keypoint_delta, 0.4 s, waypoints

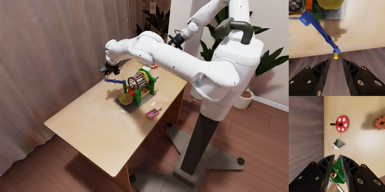R 175 635 1172, -66 75 2, 70 64 -32, 17. L -251 660 916, -36 86 35, -70 0 -72, 33. Camera 856, 0 69 72, 100 0 0

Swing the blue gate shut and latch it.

R500500500504503499497497501 L495505504506500506496500494
